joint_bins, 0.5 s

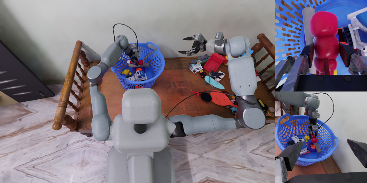R joints -57 -24 53 85 78 -20 -68, 470 -290 547, 57 70 -42, 82 -43 39, 88. L joints -39 -79 66 -41 -31 19 78, 676 -19 182, 10 -40 -91, -98 13 -16, 46. Camera -196 26 1117, 51 -3 -86, -6 -100 0

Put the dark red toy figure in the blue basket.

130 125 123 128 131 131 129 224 126 118 146 140 113 125 126 0
